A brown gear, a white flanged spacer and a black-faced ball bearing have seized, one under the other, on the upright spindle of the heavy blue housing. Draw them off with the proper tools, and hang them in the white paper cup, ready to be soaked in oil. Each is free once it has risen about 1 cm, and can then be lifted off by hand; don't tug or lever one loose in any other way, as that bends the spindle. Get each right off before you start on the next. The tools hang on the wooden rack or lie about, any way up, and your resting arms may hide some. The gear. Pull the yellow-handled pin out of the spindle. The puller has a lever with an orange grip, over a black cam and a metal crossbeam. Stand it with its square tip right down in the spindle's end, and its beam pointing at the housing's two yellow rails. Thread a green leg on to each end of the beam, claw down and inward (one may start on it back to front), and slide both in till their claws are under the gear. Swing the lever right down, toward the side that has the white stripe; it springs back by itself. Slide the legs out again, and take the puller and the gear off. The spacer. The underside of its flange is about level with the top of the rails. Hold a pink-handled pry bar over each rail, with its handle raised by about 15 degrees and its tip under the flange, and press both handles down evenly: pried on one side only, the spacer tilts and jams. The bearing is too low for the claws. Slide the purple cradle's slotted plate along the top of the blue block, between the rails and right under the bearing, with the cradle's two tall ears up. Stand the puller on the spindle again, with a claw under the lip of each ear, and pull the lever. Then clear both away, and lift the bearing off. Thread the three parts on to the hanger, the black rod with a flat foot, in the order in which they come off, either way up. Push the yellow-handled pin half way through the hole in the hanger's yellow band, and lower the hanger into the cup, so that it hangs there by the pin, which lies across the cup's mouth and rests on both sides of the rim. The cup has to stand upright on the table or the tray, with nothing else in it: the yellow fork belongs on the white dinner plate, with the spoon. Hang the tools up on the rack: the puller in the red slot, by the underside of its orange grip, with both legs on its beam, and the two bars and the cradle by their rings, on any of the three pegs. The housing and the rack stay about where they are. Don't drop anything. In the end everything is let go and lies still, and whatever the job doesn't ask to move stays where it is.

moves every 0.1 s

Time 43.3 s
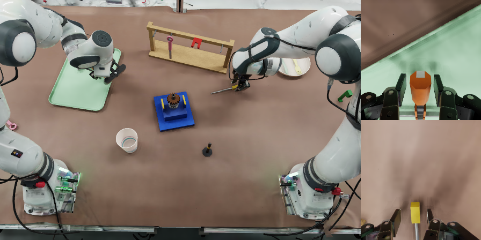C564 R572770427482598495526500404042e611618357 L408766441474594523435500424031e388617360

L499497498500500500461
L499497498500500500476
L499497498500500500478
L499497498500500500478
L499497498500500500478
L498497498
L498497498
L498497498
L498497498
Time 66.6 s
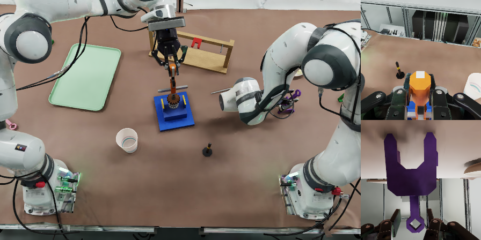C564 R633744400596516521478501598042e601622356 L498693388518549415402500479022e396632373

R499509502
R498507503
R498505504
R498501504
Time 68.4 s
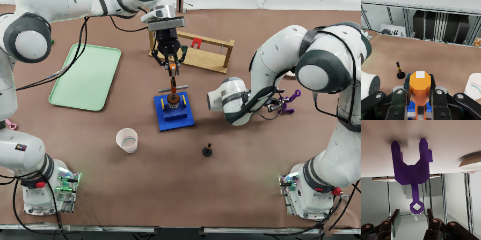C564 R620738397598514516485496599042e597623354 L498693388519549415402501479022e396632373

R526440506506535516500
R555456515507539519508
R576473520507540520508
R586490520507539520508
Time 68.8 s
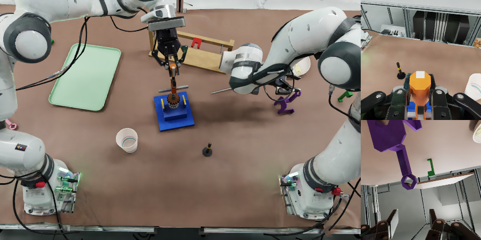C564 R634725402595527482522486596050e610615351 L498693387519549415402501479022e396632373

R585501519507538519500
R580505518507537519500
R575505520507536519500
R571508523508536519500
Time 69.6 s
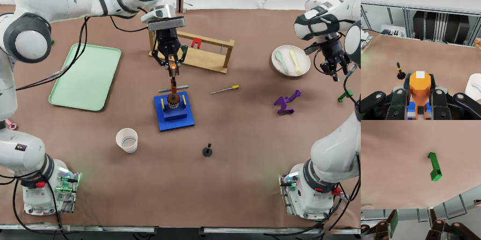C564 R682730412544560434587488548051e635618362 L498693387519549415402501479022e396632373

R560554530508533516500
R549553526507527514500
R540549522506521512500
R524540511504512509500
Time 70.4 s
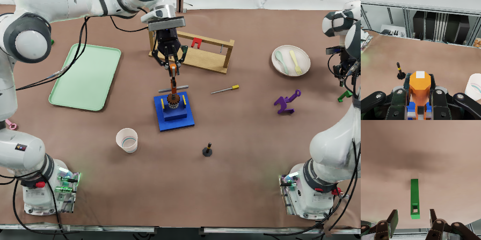C564 R700750416514568428599497517051e649635376 L498693387519549415402501479022e396632373

R499501503503500504500
R499501503503500504500
R499501502503500504500
R499501502503500504500
R499501502503500504500
R499500502503500504500
R499500502502500504500
R500500501502500503500
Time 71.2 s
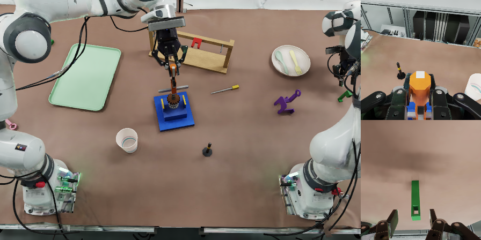C564 R700750416514569429599497517051e649635376 L498693387519549415402501479022e396631373

R500499500502500503500
R500499500502500503500
R500499500502500503500 L499502501
R500499500502500503500 L499503501
R500499500502500503500 L500504501
R501499500501500503500 L500504500
R501498499 L500506500
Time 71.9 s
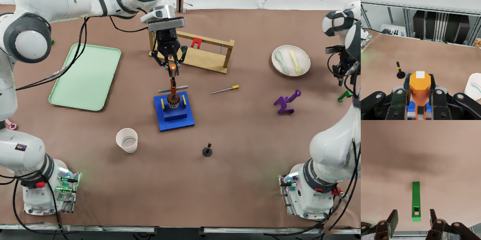C564 R699751417513570429599499517051e649635376 L498694388519549415402500478022e396632373

R502498499 L500508500
R501498499 L500510500
L500511500
L500511500
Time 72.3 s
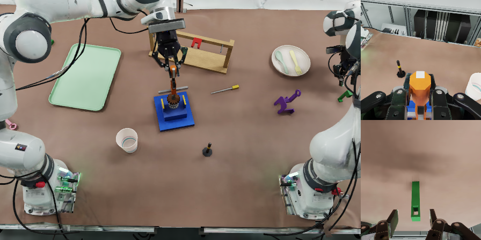C564 R700751417513570429599499517051e649634376 L498695388520549415403500477022e396632374

L499512500
L499512500
L499512500
L499510500
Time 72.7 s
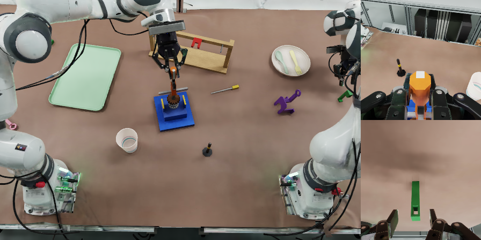C564 R700750417512570430599500517051e649634376 L498697388520549416403500477022e396632374

L499508500
L499507500
L499506500
L499506501
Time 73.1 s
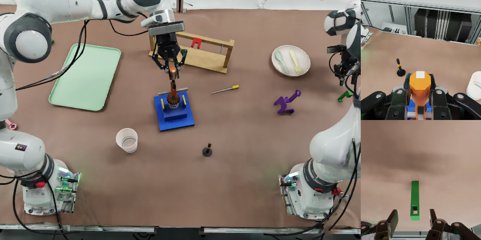C564 R700750417512570430599500517051e650634376 L498698387520549415403501477022e396632374

L500505501
L500504501
L500503500
hold
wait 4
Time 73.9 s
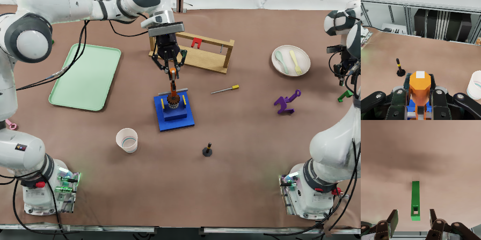C564 R700750417512570430599500517051e650634376 L498699388520549415403501477022e396632374

hold
hold
hold
hold
hold
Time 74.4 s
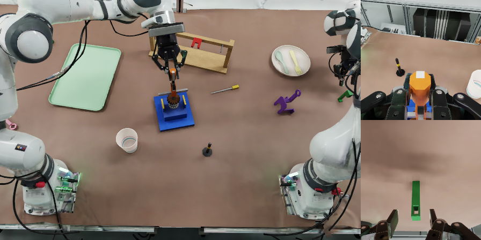C564 R700750416512570430599500517051e650634376 L498699387519549415402501478022e396632374

hold
hold
hold
hold
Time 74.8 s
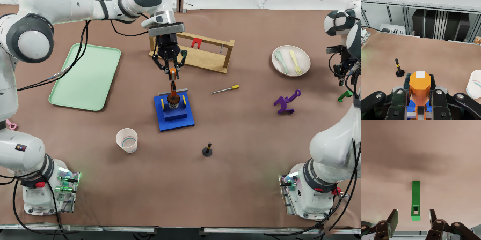C564 R700750416512570430599500517051e650634376 L498699387519549415402501479022e397633374

hold
hold
R501506494 L501500501500499501529
R503512488500500501500 L501500501500499501529
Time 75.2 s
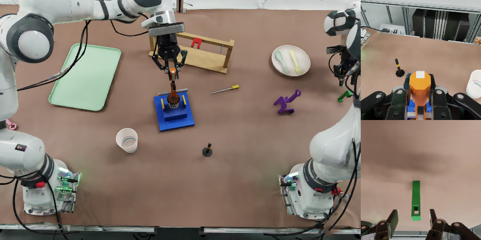C564 R700751416512570429599501517051e650634376 L498699387519549415402501479026e397633375

R504516484 L501500501500499501529
R505518484 L501499501500499501520
R506517485 L502497501500499500508
R505516487 L502496501
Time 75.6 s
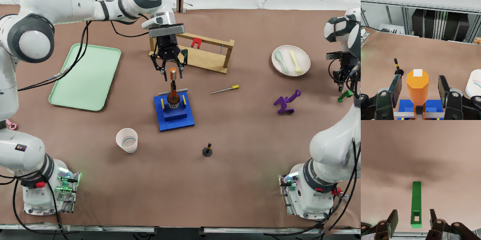C564 R700756411510569428599502516051e651634375 L497700387518549414402500479051e397634375

R505510492 L502496501
R504505496 L502496502
R504501500 L501496502
R504500502502498499500 L501496502
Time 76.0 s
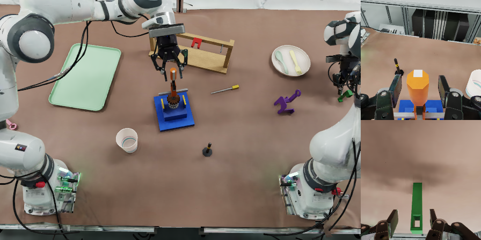C564 R700757409509569428599503515051e651634375 L498700387518548414402500479051e397634375

R504500502502498499500 L501496502
R504501502502498499500 L501496502
R504501502501498499460 L501496502
R504501502501498499460 L501496502
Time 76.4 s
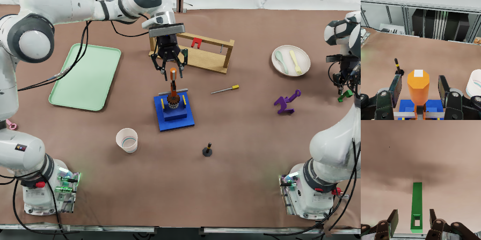C564 R700757409509569429599502515042e651634375 L498700388518549415402501479051e397634375

R504501502501498499460 L501497501
R504501502501498499466 L501498500
R504501502501498499482 L500498499
R504501502501498499483
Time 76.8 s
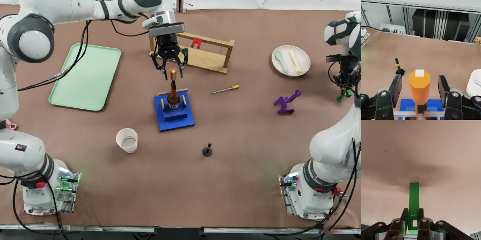C564 R700757409509570429599502516017e651634375 L498699388519549415402501479051e397634375

R504501501501498499483
R504501501
R504501501
R504501501
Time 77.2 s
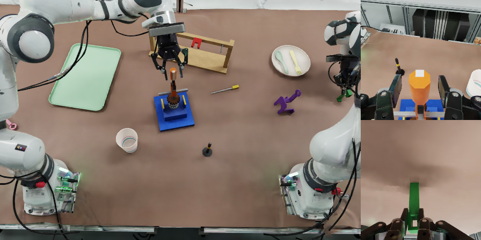C564 R700757409510570429599502516017e651633375 L498699388519549415402501479051e397634375

R503501501
R503501501
R503501500
R503501500
R503501500
R503501500
R503501501
R503501500
R502501500
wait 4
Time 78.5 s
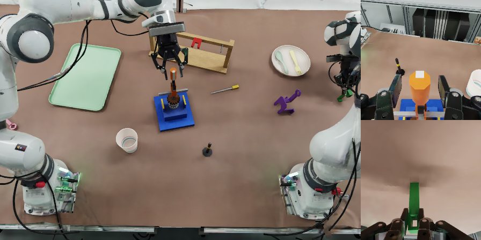C564 R701757409511570430599501517017e651633374 L498699388519549415402501479051e396633375

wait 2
R500488501 L497495509
R499476501 L494489520
R482468502500508501490 L487488530501496505500
R464461503499516502490 L480488537501493509500
R439459505498527505490 L466500538502484519500
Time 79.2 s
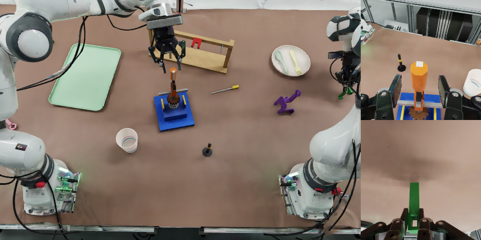C564 R699752409509571430599502514017e650631373 L496696393522550416404498474051e395633375

R421461509497535506490 L454510537503478527500
R412462513497539506490 L444518534505472534500
R410464516496540506490 L440522531506469537500
R411464516496540507490 L438525528508468539491
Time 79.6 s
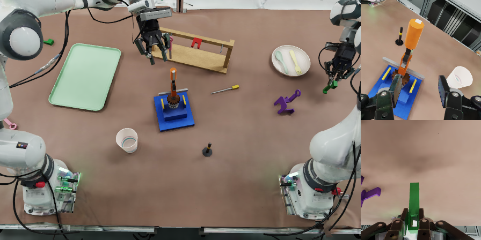C564 R673742412476569432596509475017e649626369 L482700407528560425423468445050e389627372

R411463515496540507490 L437525526508468540491
R410464510496533507490 L436526526508468541492
R408464503495527506490 L436526527508468541500
R406467494495514505490 L437527528508468541500
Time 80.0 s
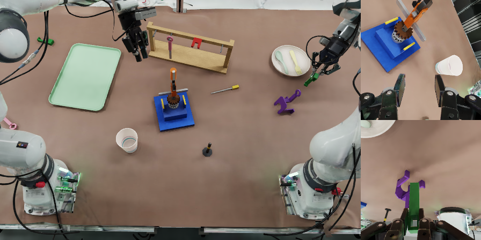C564 R649734416452565441584514447017e647622365 L464707416525575439465448422042e385618364

R404470489495504503490 L438526529508468540500
R404474486496494501490 L439526530508467540500
R404477485496489500490 L440526532508467539500
R405480485497488500490 L439526533510465536500
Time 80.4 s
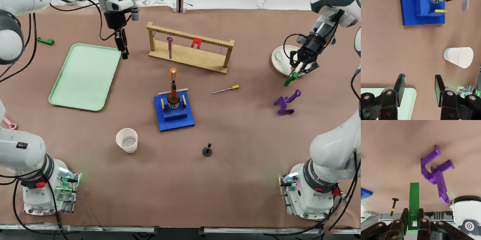C564 R622728411457562435588512453017e639617360 L445714426514586451517449416042e383615360

R407482485497489500490 L438526535512464534500
R409486486497497499490 L435526536514462531500
R410488487497505499490 L432524535516462529500
R410492487498518498490 L432523535517461528500
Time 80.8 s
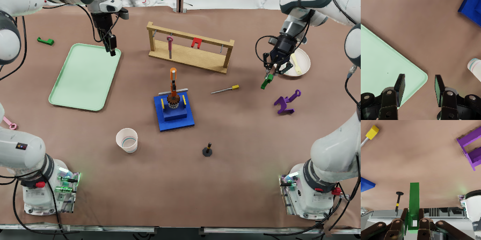C564 R594727407463562431591510460017e630615357 L426723438505594466564471429042e382614358

R411495487499528497490 L432522534518461528500
R412496486499535495490 L433522534518461527500
R413496484499538494490 L435522535518462527500
R412495483499540494490 L435522536518462527500
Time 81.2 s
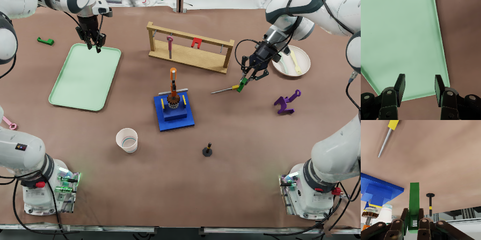C564 R571729405448564443577507437017e627611351 L408729447493598480591498458042e380612356

R411494483499540494490 L436522538518462527500
R413494483498539495490 L435524542519461525500
R415494484498538495490 L434528546520461523500
R425493487498534496490 L431532550523462519500
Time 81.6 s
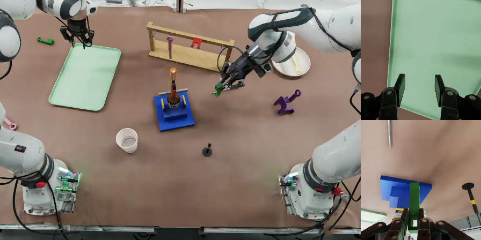C564 R545732401436569467548504412017e622606340 L387735456476597492597524504042e380614358

R432492490497530497490 L429534552525463516500
R443489494497522500490 L428534553527465514500
R451487497497516502490 L427533552527466513500
R457486499496511503490 L428531552528467513500
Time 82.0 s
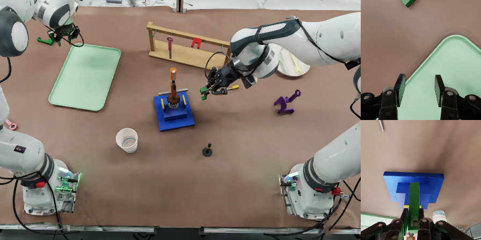C564 R529734397434574484527503404017e618605335 L362746471465594507579525556042e380620366

R460486500496508504490 L429530553528467513500
R466486502496506504490 L432529554527468514500
R470486504496504505490 L435527557526469514500
R474486506496504505490 L443524556523474514500
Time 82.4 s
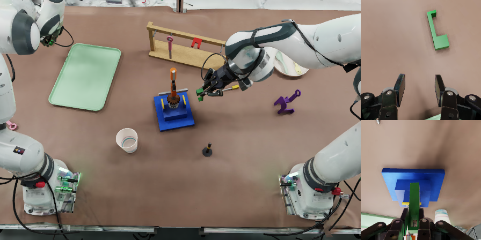C564 R525734395435574486524503403017e617605334 L340754480455588515548510587042e381628375

R476487507495504505490 L450522554520479514500
R477487507495504505490 L463520547514488512500
R477487507495504505490 L474519539509495511500
R477487507496504505490 L487513531504500509500
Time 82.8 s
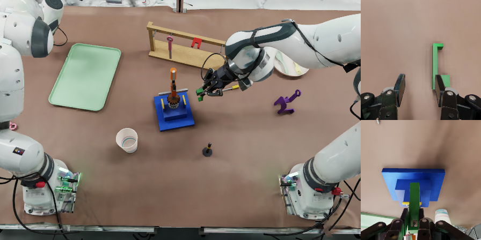C564 R525734395434574486524503403017e617605334 L327761488447583517530500595042e383639383

R477487507496504505490 L496506525502503507500
R477487507496504505490 L501501522501504506500
R477487506496503505490 L502498520501505506500
R476487506496503505490 L501497518500505505500
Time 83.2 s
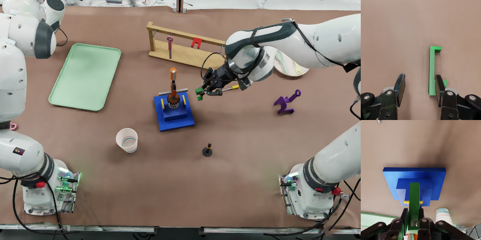C564 R524733396434574487523503403017e617605334 L327762490446582518529499596042e383641384

R479489505496502505490 L501498517500505505500
R481492503496502504490 L501499516500505505500
R483494502496502504490 L501499516500505505500
R483494502496502504490 L501499516500505505500
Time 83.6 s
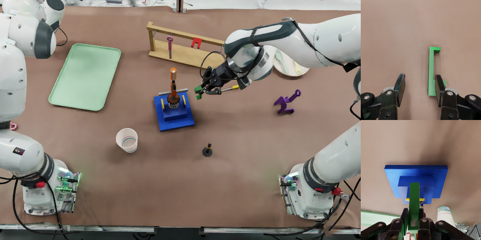C564 R524732396433573487522503403017e617605334 L327762490446582518529498596042e383641384

R483494502496502504490 L501499516500504505500
R484494502496501504490 L502500516500504505500
R484494502496501504490 L501500514499504505500
R484494502496501504490 L501501512499504505500
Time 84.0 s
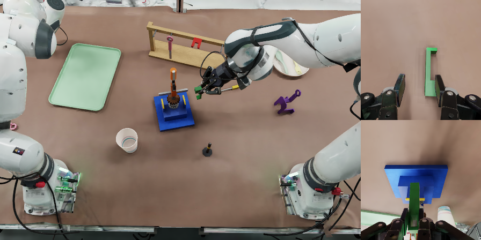C564 R524732397433573487522503402017e617605334 L327762491445582519530498595042e383642384

R484494502496501504490 L501501511499504505500
R484494502496501504490 L501501510499504505500
R484494502496501504490 L501500510499504505500
R486496502497501503490 L501500511499504505500
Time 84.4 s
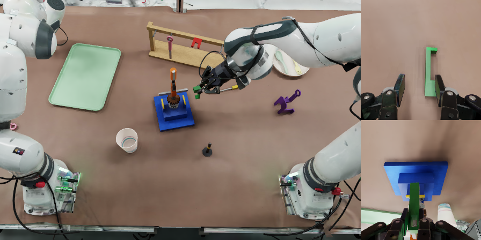C564 R522731397432572487521502402017e616605334 L327762491445582519530498595042e384642384

R489498502498501502490 L501500511499504505500
R494500501 L501500511499504505500
R496501500 L501500510499504505500
R498500499 L501500510499504505500
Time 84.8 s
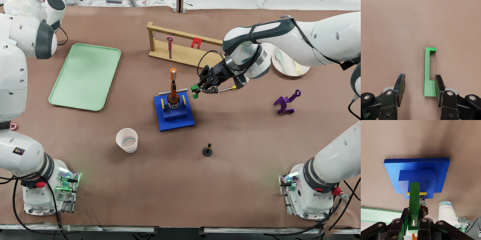C564 R520731397431571486521501402017e616606335 L327762492445581519530498595042e384642385

R498499499 L500500509499504505500
R498499499 L500499508499503505500
L499498507499503504500
L500498507499503504500
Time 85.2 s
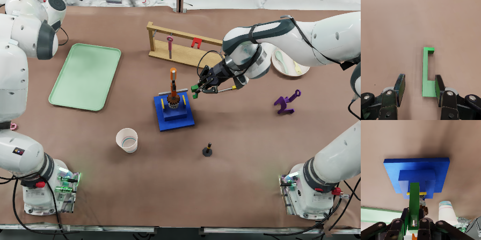C564 R520731397431571486521501402017e616606335 L327762493445581519531498595042e384643385

L500498506499503504500
L500498506499503504500
L500499505499503504500
L500499505499503504500
L500499505499503504500
L500499505499503504500
L500498506499503504500
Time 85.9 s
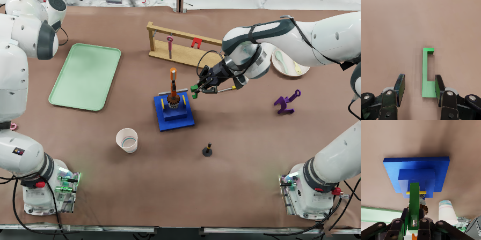C564 R519731397431571486521501402017e616606335 L327762493444581520532499595042e384643385

L500499505499502503500
L500499504
L499499503
L499499502
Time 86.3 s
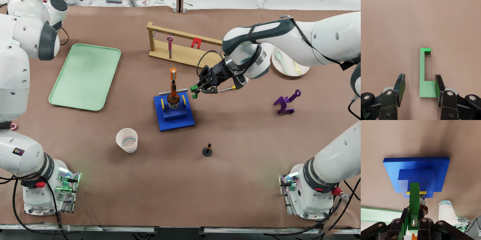C564 R519731397431571486521501402017e616606335 L327762494443580521533499595042e385644385

hold
hold
hold
hold
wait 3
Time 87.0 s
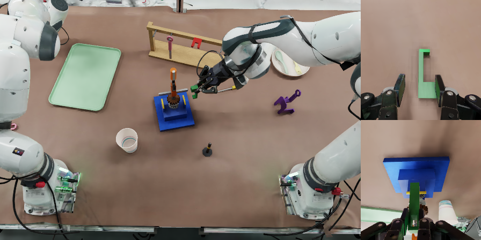C564 R519731397431571486521501402017e616606335 L327762494443579520533500594042e385644386

hold
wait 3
L495507501
L490515503
L486520505
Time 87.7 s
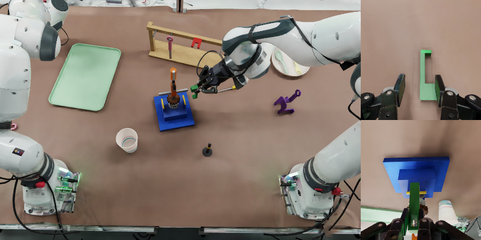C564 R519731397431571486521501402017e616606335 L326763494442579519533501594042e385645386

L485524507
L485524509
L487523510
L492517509502501498500
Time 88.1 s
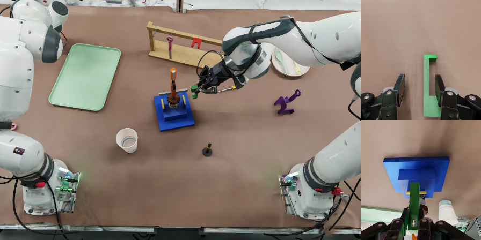C564 R519731397431571486521501402017e616606335 L321769494440578518532503595042e384650389

L497511508503500497500
L501507507503500497500
L502504506503500496500
L502504505503500496500
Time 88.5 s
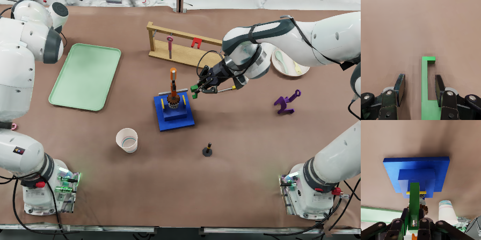C564 R519731397431571486521501402017e616606335 L321770495440578518533503594042e384652389

L501505504503500496500
L501505504503500496500
L501505504502500496500
L501505504502500496460
L501505504502500496460
L501505503502500496460
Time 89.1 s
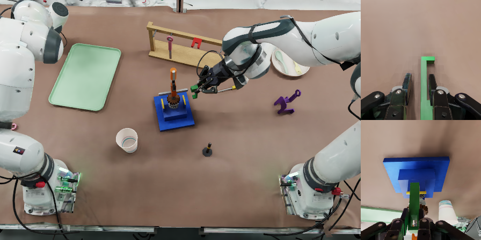C564 R519731397431571486521501402017e616606335 L321770496440578519533503594017e384652389

L501505503502500496475
L501505503502500496490
L502505503502500496492
L503505503502500496492
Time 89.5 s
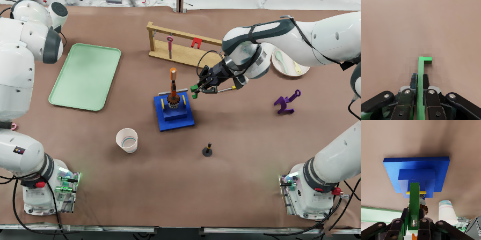C564 R519731397431571486521501402017e616606335 L320770496440578519533502594008e383652389

L503505502502500497492
L503505502502500497492
L503505502502500497492
L503505502501500497492
L503505502501500497492
L503505502501499497492
L503505502501499497492
L503505502501499497492
L503505501501499497492
L503505501501499497492
L503505501501499497492
L503505501501499497492
L502505501501499497492
L502505500501499497492
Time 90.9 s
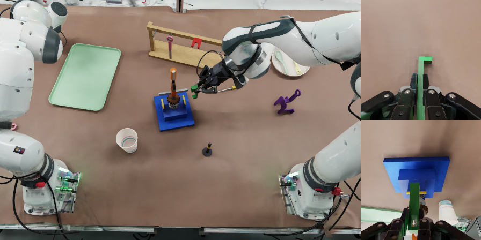C564 R519731397431571486521501402017e616606335 L320770497441578520533501594008e383652390

L502505499
L503505499
L503505498
L503505498
L503505498
L503505498
L503505498
L503505498
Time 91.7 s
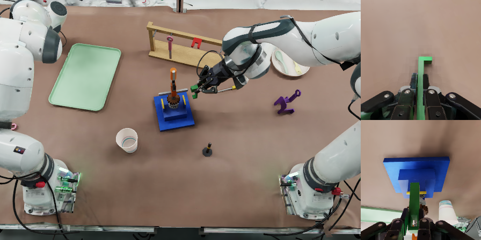C564 R519731397431571486521501402017e616606335 L320770497441578520532501595008e383652390

L503505498
L503505498
L503505498
L503505498
L503505498
L503505498
L503505498
L503505498
R497500500 L504493497
R495501499499501501490 L505480497500501498492
R492501498 L519473483495504494492
R489501497499501502490 L534467470491507490492
R490502498 L551464449485509486492
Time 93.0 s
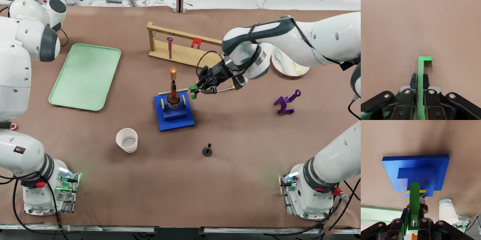C564 R519730397430570486520500402017e616606335 L324768497444580520536501593008e382650389

R492502499 L562463432481511483492
R494503501 L570463421478512481492
R495503502 L573464417478513480492
R495503502 L572465415478514481492
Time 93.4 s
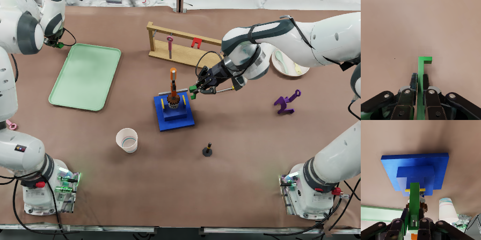C564 R518730396429569486519500402017e615606335 L345760480463592508548512587008e379631378

R495503501 L570467416478514481492
R495503501 L568469416478514482492
R496503501 L567470418478514482492
R496503501 L566470419479514482492
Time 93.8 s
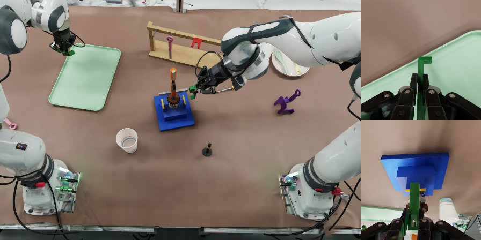C564 R517730396429569486519500402017e615606336 L367753460481598490563519575008e377620367

R497502501 L565470420479514482492
R497502501 L564470421479514483492
R498502500 L563469421480515483492
R498501500 L562470422480515483492
